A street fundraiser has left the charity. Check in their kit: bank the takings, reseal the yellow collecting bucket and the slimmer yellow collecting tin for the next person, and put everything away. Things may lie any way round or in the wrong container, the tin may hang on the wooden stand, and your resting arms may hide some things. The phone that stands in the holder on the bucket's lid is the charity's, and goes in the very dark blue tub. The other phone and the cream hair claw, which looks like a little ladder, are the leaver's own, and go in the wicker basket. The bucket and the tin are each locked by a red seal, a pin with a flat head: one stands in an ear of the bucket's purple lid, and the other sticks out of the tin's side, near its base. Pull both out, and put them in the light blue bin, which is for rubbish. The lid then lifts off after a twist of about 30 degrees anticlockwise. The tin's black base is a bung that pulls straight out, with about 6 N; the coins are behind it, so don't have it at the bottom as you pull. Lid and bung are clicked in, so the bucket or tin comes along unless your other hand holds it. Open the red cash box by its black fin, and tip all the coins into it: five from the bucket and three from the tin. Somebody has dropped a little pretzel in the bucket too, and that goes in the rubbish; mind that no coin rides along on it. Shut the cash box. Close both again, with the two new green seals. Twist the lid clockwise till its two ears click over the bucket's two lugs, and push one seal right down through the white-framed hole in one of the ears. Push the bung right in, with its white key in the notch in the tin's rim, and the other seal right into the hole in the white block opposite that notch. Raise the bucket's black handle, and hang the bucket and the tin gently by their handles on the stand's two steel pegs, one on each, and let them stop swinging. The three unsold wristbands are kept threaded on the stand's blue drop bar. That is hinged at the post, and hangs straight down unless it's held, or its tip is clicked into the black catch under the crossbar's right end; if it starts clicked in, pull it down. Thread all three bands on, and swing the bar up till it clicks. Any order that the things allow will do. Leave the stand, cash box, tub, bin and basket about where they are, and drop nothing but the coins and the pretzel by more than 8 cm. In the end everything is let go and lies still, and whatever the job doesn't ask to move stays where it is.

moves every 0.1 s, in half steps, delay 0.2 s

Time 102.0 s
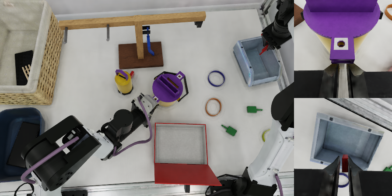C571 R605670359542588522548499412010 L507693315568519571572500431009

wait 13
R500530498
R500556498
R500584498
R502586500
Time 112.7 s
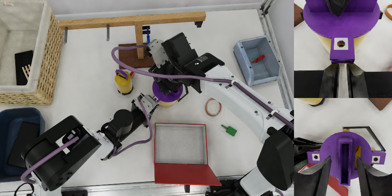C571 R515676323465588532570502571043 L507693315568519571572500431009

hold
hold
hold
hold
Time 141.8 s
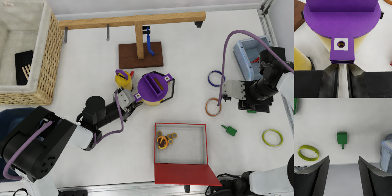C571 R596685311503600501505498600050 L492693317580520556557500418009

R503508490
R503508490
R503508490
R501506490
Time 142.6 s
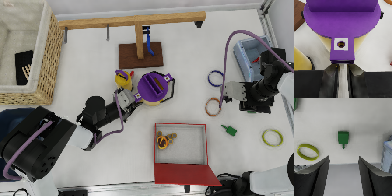C571 R597686310504600500503500600050 L492693317580520556557500418009

hold
R500518498
R500536498500502502500
R500552496
R502552504
R501538512506500500500
R500530520508500501500
R500524520508500501500
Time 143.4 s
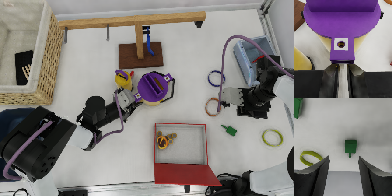C571 R597694307503600495504505600050 L492693317580520556557500418009

R501524516508500501500
R499520514506500500500
R499518512506500500500
R499516514506500500500
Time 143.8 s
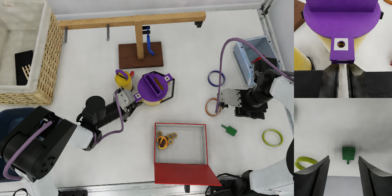C571 R597698307503600496504504600050 L492693317580520556557500418009

R499514512506500500500
R499512512
R499510512
R499506510
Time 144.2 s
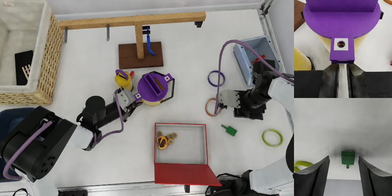C571 R597700308503600496504504600050 L492693317580520556557500418009

R499504510
R499502508
R499502508
R497502508
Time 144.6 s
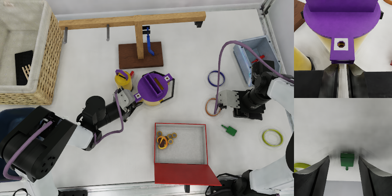C571 R597701308503600497504503600050 L492693317580520556557500418009

R497500508
R498500506
hold
hold
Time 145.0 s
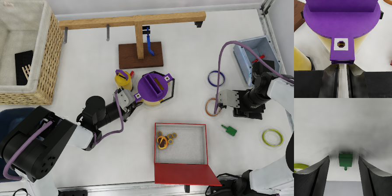C571 R597701309503600498504502600050 L492693317580520556557500418009

hold
R498500500500500502460
R498500500500500502460
R498500500500500502461
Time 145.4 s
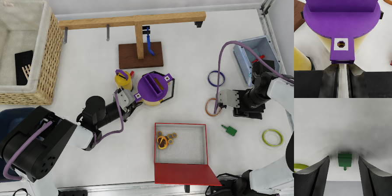C571 R597701309503600498504501600044 L492693317580520556557500418009

R498500500500500502476
R498500500500500502476
R498500500500500500476
R496466502500500502490
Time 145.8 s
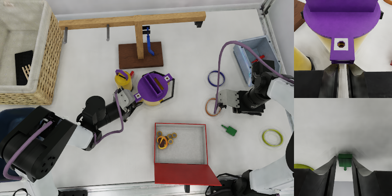C571 R597701309503600498504501600024 L492693317580520556557500418009

R494434502500500504490
R467412509503502518490
R442394519508504531490
R420398522509506543490
R405410514506506551490
R395422510504506554490
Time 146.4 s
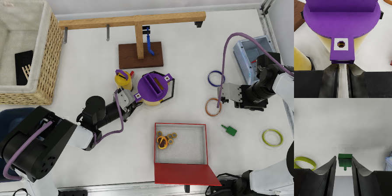C571 R594692312495600500504500600024 L492693317580520556557500418009

R389426509503506558490
R389424513505508559490
R390422517507508559490
R413436513506506545490
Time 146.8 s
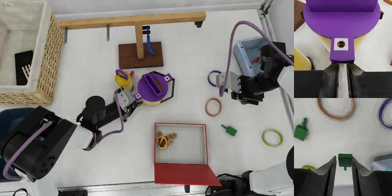C571 R582684315471596503506499600024 L492693317580520556557500418009

R413436513506506545490
R408434517506506547490
R422440516507506539490
R416436521509506543490
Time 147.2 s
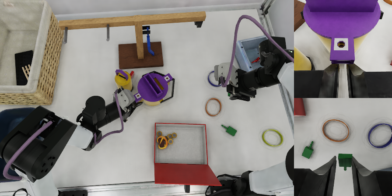C571 R571679317452587505509499600024 L492693317580520556557500418009

R410436521508506549490
R426442520509506541490
R418440525512506545490
R411438529512506549490
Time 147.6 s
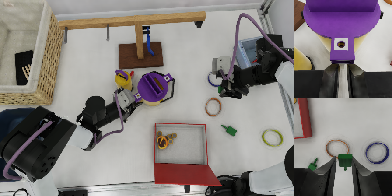C571 R561675318437577506511501599024 L492693317580520556557500418009

R397436532514506555490
R389438529513506561490
R387440527513506563490
R389436531515506565490
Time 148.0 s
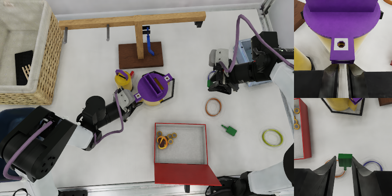C571 R550671322423564510514501599024 L492693317580520556557500418009

R389430535517506566490
R395428538519504564490
R419428534518502552490
R429426532520502546490
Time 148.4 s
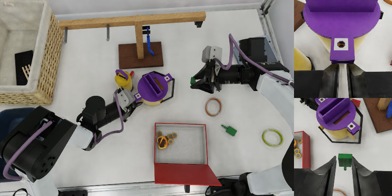C571 R536671324411542515519505598024 L492693317580520556557500418009

R437430531521500542490
R438444523517500539490
R444452518513498535490
R455464514512498529490
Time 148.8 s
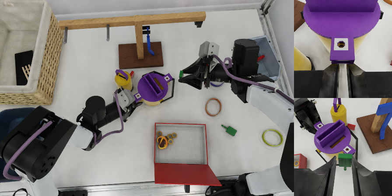C571 R527667328405523520522504598024 L492693317580520556557500418009

R465468511512498523490
R471472508513498519490
R474480504511498517490
R476482502511500515490
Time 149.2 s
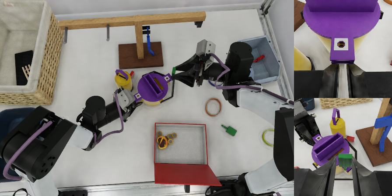C571 R521666330403512521522505597024 L492693317580520556557500418009

R480488500509500511490
R486490499509500507490
R490486501510500505490
R492486501508500505490
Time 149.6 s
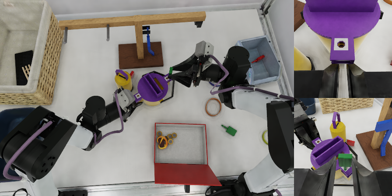C571 R519667331402506521521505598024 L492693317580520556557500418009

R492486499506500504490
R492488499
R492488499
R492490499
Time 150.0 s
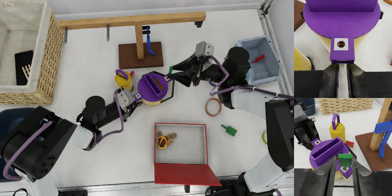C571 R519666331402505521521503598024 L492693317580520556557500418009

R492492497
R494494498
R496496500
hold
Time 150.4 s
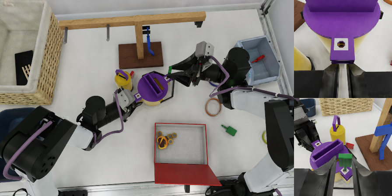C571 R518665331402504520520502598024 L492693317580520556557500418009

hold
hold
hold
R500504502
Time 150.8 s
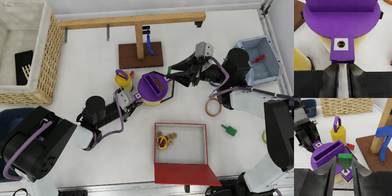C571 R518665330402503520520502598024 L492693317580520556557500418009

R498510502
R498514504
R498518504
R498514504
R500508504
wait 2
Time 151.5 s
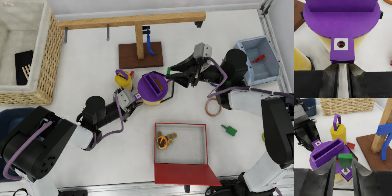C571 R517667330402503520520503598024 L492693317580520556557500418009

hold
hold
hold
hold
hold
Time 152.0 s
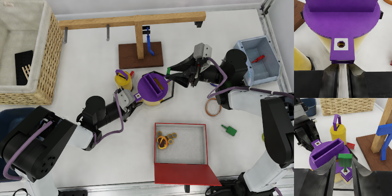C571 R517667331402503520520502598024 L492693317580520556557500418009

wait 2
R500502500
R500506500
R500508500498500498490
R500512500
R500512500
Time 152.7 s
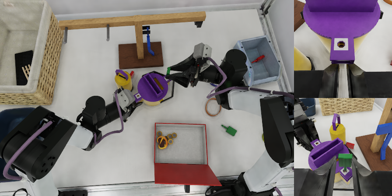C571 R517668331402503520520502598024 L492693317580520556557500418009

R500516500
R500514500
R500510500
hold
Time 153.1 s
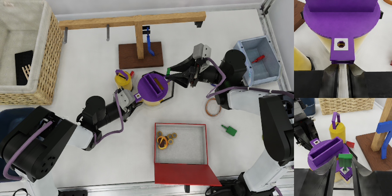C571 R517669331402504520520503598024 L492693317580520556557500418009

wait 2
R500508500
R500514498
R500514498
R500514498
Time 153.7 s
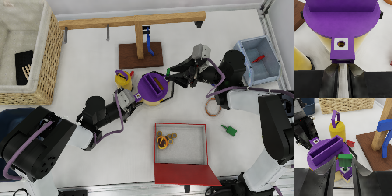C571 R517670331402504520520503598024 L492693317580520556557500418009

R500514500
R500510500
R500512500
R502512498504500500490
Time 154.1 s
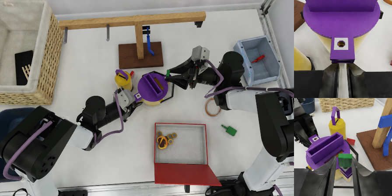C571 R517672331402505520520504598024 L492693317580520556557500418009

R502510498
R502512498
R502514500504500500490
R502512500
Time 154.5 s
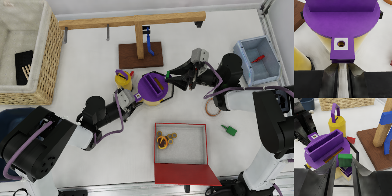C571 R517675331402504520520503598024 L492693317580520556557500418009

R502512498
R502512498
R502512498
R502512498
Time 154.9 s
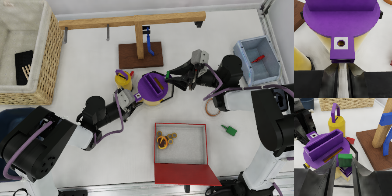C571 R517675331402503520520500598024 L492693317580520556557500418009

R502512498
R502510500
R502510500
R502510500
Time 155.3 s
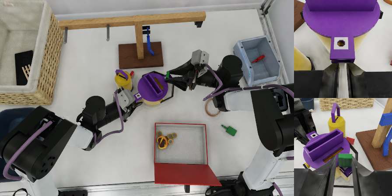C571 R517675331402503520520500598024 L492693317580520556557500418009

R502510500
R502510498
R502506500
R500502500498500500490
R500498500498500500514
R500496500500500500514
R520490496500500500513
R539476493
R557460491506500502500
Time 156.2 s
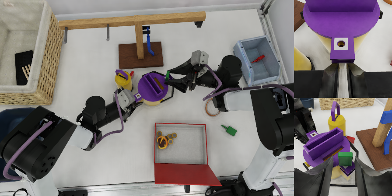C571 R517677330402504520520502598036 L492693317580520556557500418009

R569454488
R557446464494504504500
R539434445486506505500
R526430430477510506500
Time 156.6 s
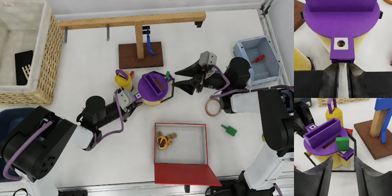C571 R526678330403506525525506597037 L492693317580520556557501418009

R521432434469516508500
R524442446463522509500
R526454454457526511500
R525462464455528512500
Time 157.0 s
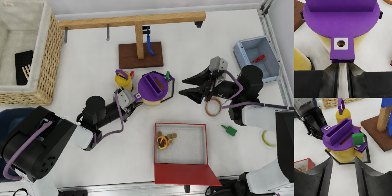C571 R530672319404508528529517594037 L492693317580520556557501418009

R523466468455528514500
R518470473455528516500
R518472477455528516500
R513476483454528518463
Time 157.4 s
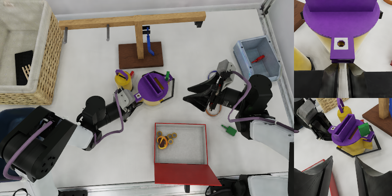C571 R533669312409513539541538583037 L492693317580520556557501418009

R513478489454528518463
R510484495456526521476
R508488499456526523500
R504494504458526523500
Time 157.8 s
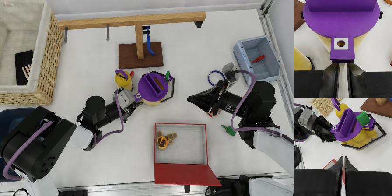C571 R534669309413518547548558566000 L492693317580520556557501418009

R501496508458528525500
R497500514460526525500
R492506519462526525500
R486514525464524527500
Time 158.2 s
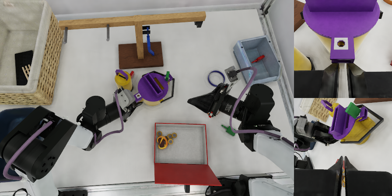C571 R535672308419524553550575543000 L492693317580520556557501418009

R482514529468524527500
R479518536470524530500
R477520542474524530500
R472524548477524530500
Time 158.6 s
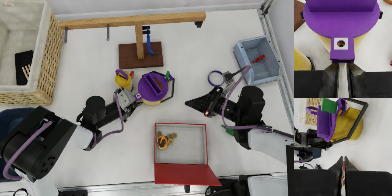C571 R534682309423533555547587514000 L492693317580520556557501418009

R468524552481522531500
R472498552494518526500
R465474565508514523500
R460454577518510520500
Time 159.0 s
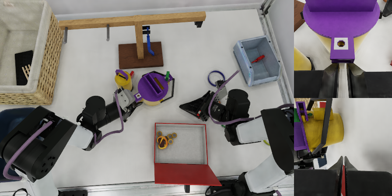C571 R531694310426541554541590489000 L492693317580520556557501418009

R454454579521508518500
R463458563519506516500
R468458554517504513500
R470452552519504514500
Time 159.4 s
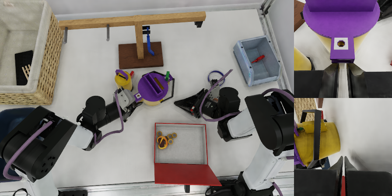C571 R527700315427541555536591480000 L492693317580520556557501418009

R468450554521502512500
R468450548521502512500
R472454544519502512500
R473456542517502511500
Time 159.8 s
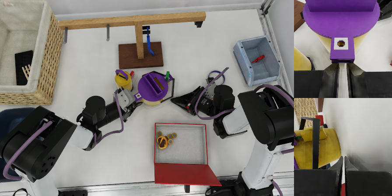C571 R524701319428540556535591480000 L492693317580520556557501418009

R473458542517500511500
R475460538517500509500
R479460532515500509500
R484462527515500507500
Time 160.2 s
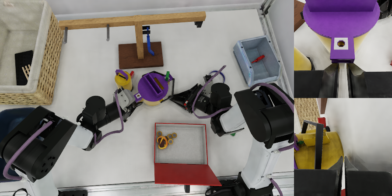C571 R522700321427538557534592481000 L492693317580520556557501418009

R484462525515500507500
R486462525515500507500
R486462525515500507500
R488462523513500507500
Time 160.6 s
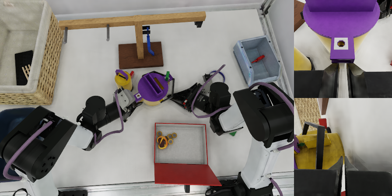C571 R521700322427538557534592481000 L492693317580520556557501418009

R491466517511500507500
R495474512507500507500
R496480506506500504500
R498484504
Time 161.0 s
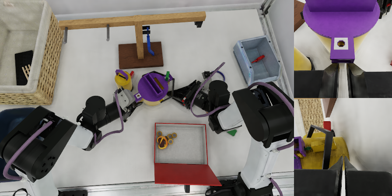C571 R520698324427535559533593485000 L492693317580520556557501418009

R498488502
R498492502
R500492500
R500492500
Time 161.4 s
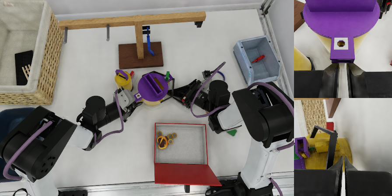C571 R520697325427533560531594486000 L492693317580520556557501418009

R500494500
hold
hold
hold
hold
